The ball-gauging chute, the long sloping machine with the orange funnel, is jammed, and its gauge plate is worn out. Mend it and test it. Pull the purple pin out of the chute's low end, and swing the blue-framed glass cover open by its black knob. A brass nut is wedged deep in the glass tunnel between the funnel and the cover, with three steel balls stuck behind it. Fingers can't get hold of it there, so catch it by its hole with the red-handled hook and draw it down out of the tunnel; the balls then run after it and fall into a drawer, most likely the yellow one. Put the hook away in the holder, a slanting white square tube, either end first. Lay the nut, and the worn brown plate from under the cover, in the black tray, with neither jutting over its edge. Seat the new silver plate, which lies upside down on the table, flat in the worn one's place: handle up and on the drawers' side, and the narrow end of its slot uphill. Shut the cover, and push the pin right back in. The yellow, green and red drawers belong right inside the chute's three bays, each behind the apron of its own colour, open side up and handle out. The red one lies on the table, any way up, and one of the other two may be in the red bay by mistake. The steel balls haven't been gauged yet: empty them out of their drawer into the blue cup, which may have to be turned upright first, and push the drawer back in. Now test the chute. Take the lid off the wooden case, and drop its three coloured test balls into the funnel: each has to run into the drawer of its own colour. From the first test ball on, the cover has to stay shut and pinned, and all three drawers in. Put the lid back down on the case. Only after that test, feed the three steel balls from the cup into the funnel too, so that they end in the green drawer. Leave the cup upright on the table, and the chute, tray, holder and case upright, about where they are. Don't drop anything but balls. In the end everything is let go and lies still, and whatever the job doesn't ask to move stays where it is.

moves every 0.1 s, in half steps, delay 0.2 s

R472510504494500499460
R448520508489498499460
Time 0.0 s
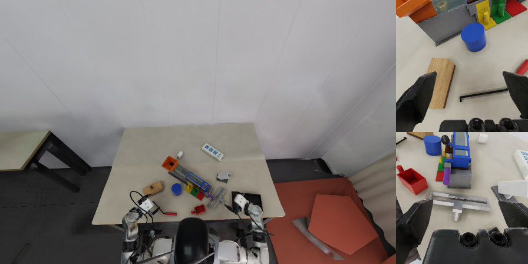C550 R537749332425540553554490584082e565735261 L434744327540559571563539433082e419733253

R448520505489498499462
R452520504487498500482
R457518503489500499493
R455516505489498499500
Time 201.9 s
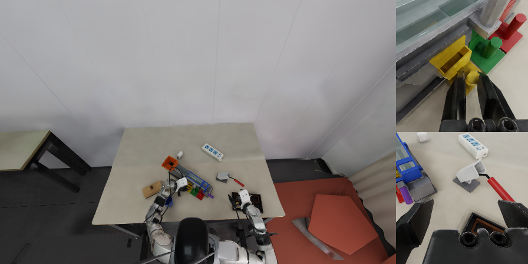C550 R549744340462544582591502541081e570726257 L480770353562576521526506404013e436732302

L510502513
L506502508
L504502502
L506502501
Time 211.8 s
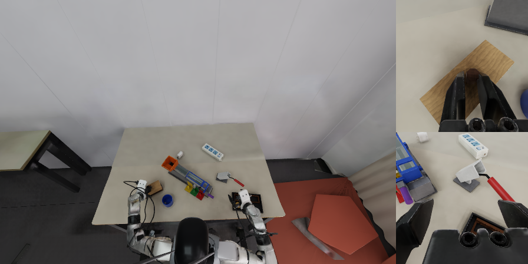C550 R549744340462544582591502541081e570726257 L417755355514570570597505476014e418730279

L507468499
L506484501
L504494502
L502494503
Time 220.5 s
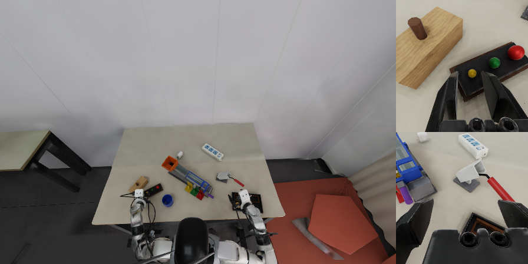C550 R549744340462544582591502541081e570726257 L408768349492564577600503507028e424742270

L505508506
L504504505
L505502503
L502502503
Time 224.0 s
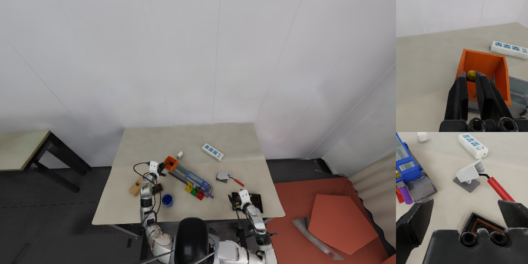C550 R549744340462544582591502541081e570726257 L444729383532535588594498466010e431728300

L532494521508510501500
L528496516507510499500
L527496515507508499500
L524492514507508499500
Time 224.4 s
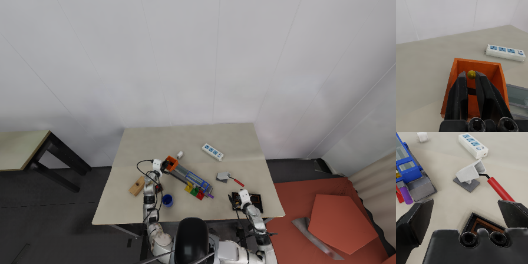C550 R549744340462544582591502541081e570726257 L448730386537532587592499461010e433727302

L525492513507508502500
L525492513507508502500
L524492511506508501500
L519492508504506499500
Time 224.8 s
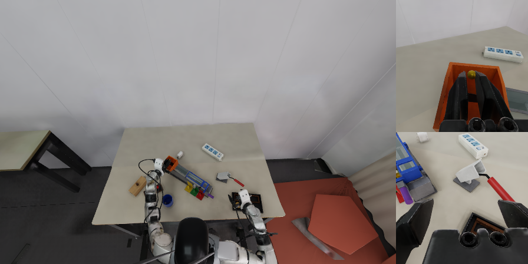C550 R549744340462544582591502541081e570726257 L451730388539529587591500459010e435727304

L514492504
L514490502
L514490502
L512490503503502500516
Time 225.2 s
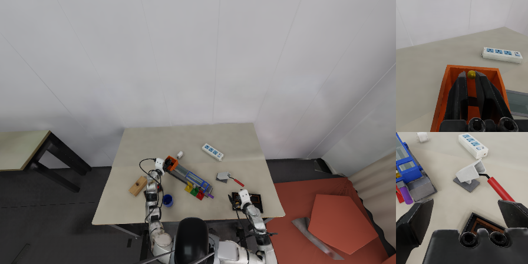C550 R549744340462544582591502541081e570726257 L451730389540529587591500458010e436727304

L510492503503502500516
L507494502501502502511
L503496500
L500498500
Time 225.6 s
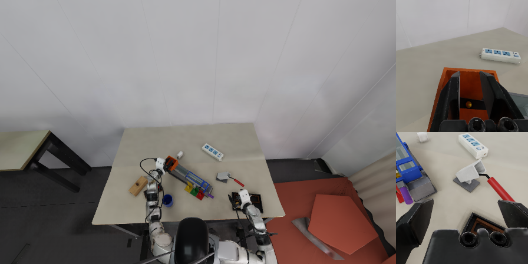C550 R549744340462544582591502541081e570726257 L453729389541528587590501457025e436727305

hold
hold
hold
hold
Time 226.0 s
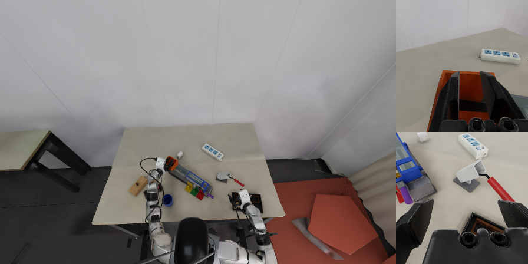C550 R549744340462544582591502541081e570726257 L453729389541528587590501456025e436726305

hold
hold
hold
hold
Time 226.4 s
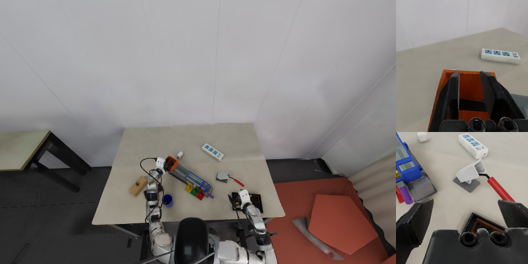C550 R549744340462544582591502541081e570726257 L453729389541528587590501457025e436726305

hold
hold
hold
hold
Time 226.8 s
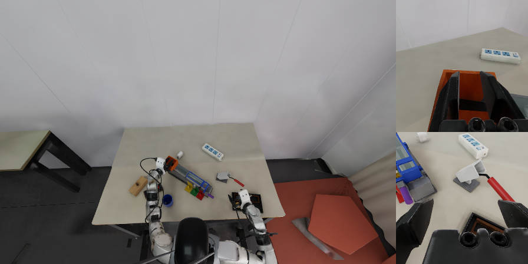C550 R549744340462544582591502541081e570726257 L453729389541528587590501457025e436726305

hold
L479494483495500504500
L458486467492500506500
L441492454486500511500
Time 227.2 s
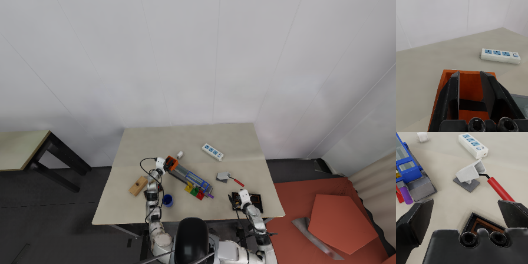C550 R549744340462544582591502541081e570726257 L452729388542529586590502456025e434726304

L442500452482504509500
L443508453482504509500
L445524452481504508500
L450536450479504509500
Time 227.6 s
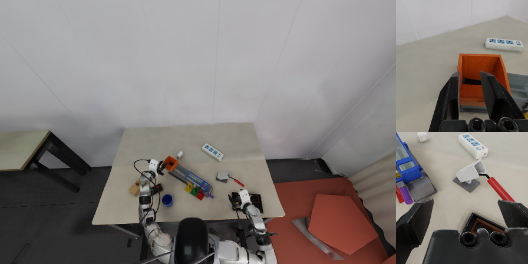C550 R549744340462544582591502541081e570726257 L440728380538540583590506456025e428724300

L449540448479504509500
L453544450482504509500
L456550451483504508500
L459548451485504507500
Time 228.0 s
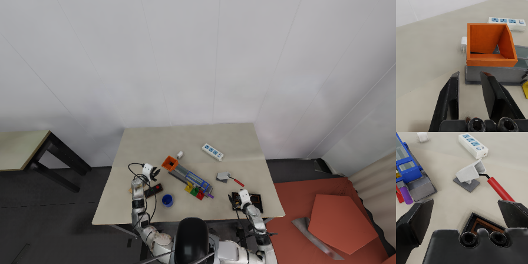C550 R549744340462544582591502541081e570726257 L431735371537553576588506453025e422722294

L460548452486504508500
L461550454486504508500
L461552454488504507500
L461554457488502507500
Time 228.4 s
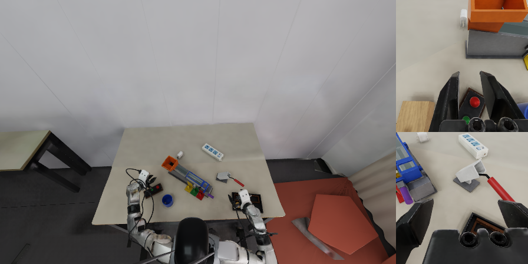C550 R549744340462544582591502541081e570726257 L425745362537563569586505450025e419723288

L465552462489500506500
L468542469491500505500
L472534474492500503500
L476526479492498503500
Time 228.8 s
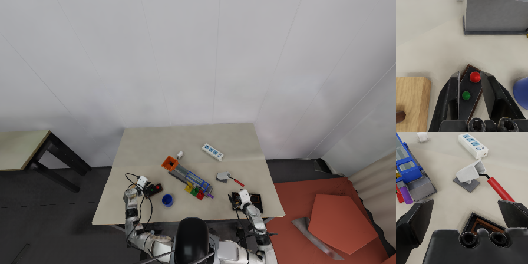C550 R549744340462544582591502541081e570726257 L420755355536569563585504447025e417725285

L480526480492498503500
L482522484495498504500
L483520485
L485518487497498502500
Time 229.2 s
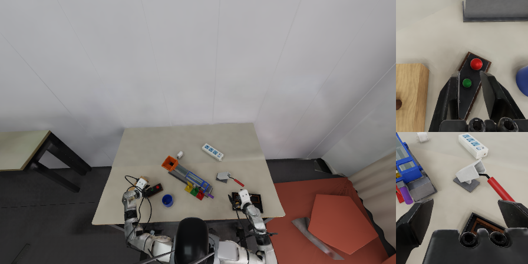C550 R549744340462544582591502541081e570726257 L418759352535571560584504446025e417725283

L486516488
L486516488496498501500
L486518488
L487514490
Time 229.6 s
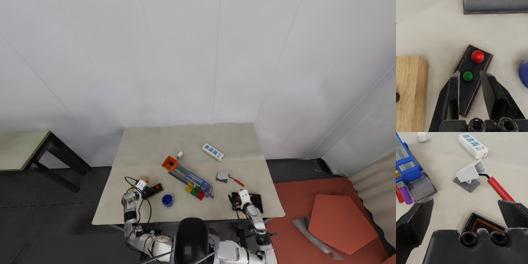C550 R549744340462544582591502541081e570726257 L417761351535573559584504445025e417726283

L491506495
L492504496
L492504496
L492504496
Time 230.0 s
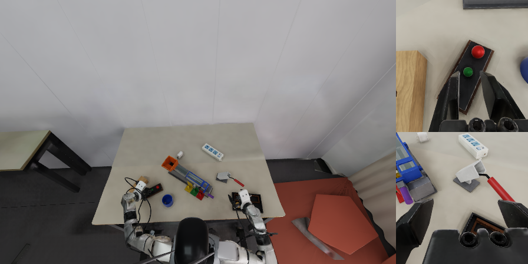C550 R549744340462544582591502541081e570726257 L416762350535573558584504445025e417726282

L492504496
L493502498
L496500498
hold
hold
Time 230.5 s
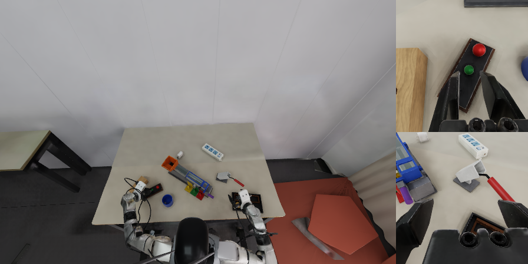C550 R549744340462544582591502541081e570726257 L416763350534574558584503446025e417726282

hold
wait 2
L504510505
L505520509
L507526512
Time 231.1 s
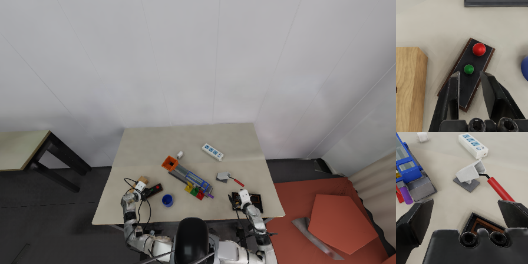C550 R549744340462544582591502541081e570726257 L416763350535573558584503446025e417726283

L505520506
L504516505
L505516506
L508518507
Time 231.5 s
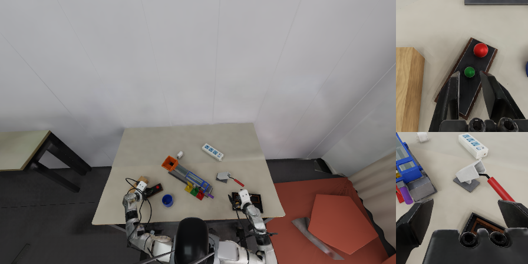C550 R549744340462544582591502541081e570726257 L417766351535573558584503446025e419728284

L508518507
L507514505
L505514506
L505510503
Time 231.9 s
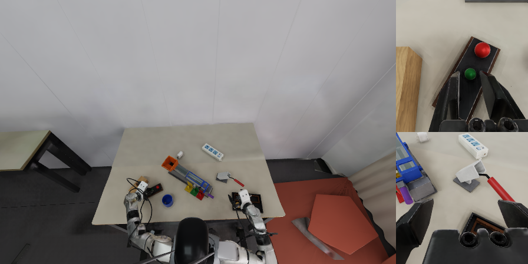C550 R549744340462544582591502541081e570726257 L418768352535573559584503446025e419728285

L504506502
L503504500
L506502501
L504504499
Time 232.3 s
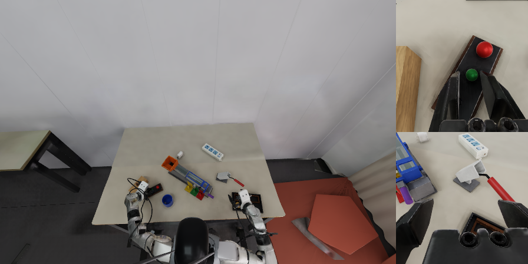C550 R549744340462544582591502541081e570726257 L417769353534574559584503446025e420729286

L506502501
L503504500
L503502500500500500484
L500500500500500500484
L501498502500500500490
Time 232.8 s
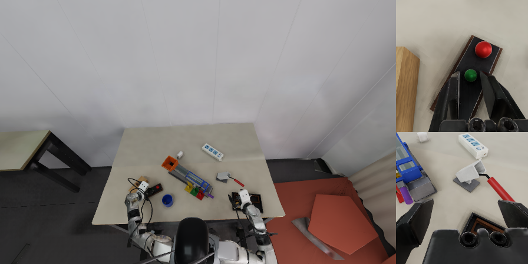C550 R549744340462544582591502541081e570726257 L418770352534574558584503446018e420729286

L500500500499500498495
L500498500500500500495
L500500500500500500495
hold
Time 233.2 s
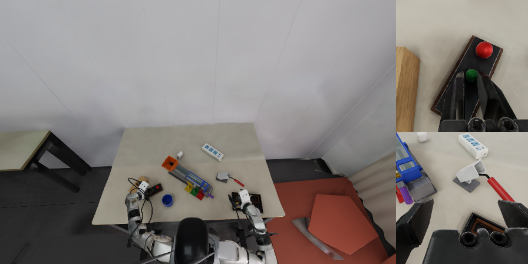C550 R549744340462544582591502541081e570726257 L418770353534574558584503446014e420729286

hold
hold
hold
L504474505502498499490
L509450511504498499490
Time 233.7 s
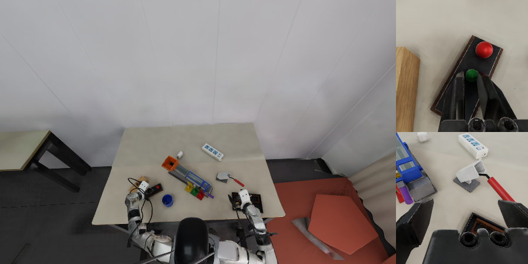C550 R549744340462544582591502541081e570726257 L418770353534574558584504446014e420728286

L523416526512496496504
L534402537518494494500
L546392545524490491490
L550390550525490490490
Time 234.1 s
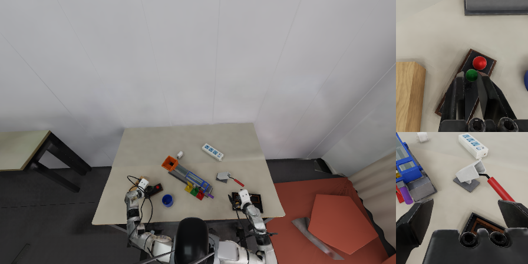C550 R549744340462544582591502541081e570726257 L421759356534571562585505448014e419726286

L553392555527488489504
L556398558529488488500
L561412561527486486490
L562420563527486486490
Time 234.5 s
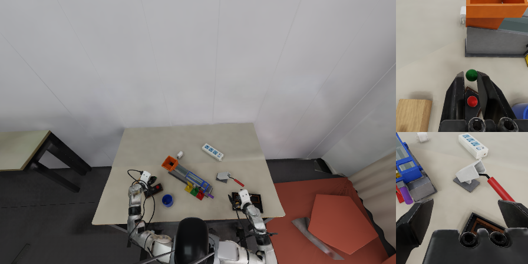C550 R549744340462544582591502541081e570726257 L430740366533558575589508455014e420725290

L559440563524486486504
L553456558523488487500
L531476537514492492490
L526486533513490495490
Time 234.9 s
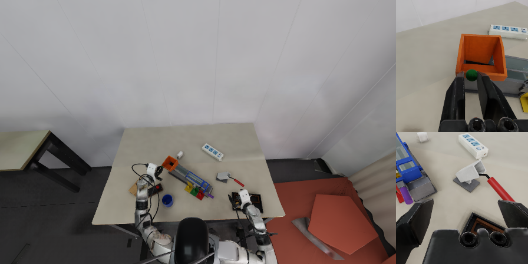C550 R549744340462544582591502541081e570726257 L442729377532543584592505462014e426726297

L526488533513490495504
L529488531513494495500
L518490526512494496490
L517494525510496497490
